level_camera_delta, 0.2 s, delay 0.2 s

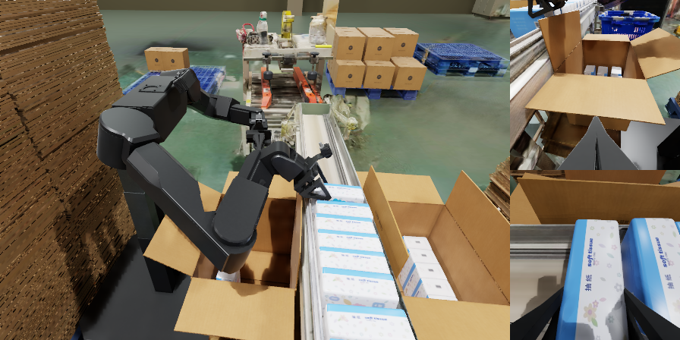R 197 502 632, 79 61 -10, -10 -4 -99, 56. L 16 573 963, 2 26 -97, -100 0 -2, 0. Camera 933, 0 56 83, 100 0 0

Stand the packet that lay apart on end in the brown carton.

R490392502498483501459 L500500500
